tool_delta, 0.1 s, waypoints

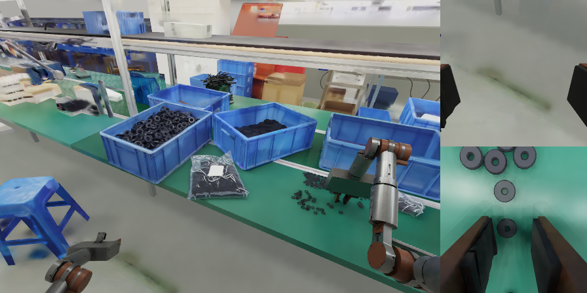R 477 614 593, 6 98 18, 95 0 -32, 24. L -458 793 523, -1 67 74, 100 0 1, 72. Base. Camera 633, 0 53 85, 100 0 0

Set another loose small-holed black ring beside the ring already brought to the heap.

R501497502500499500498 L501500500500500500500 B500500499
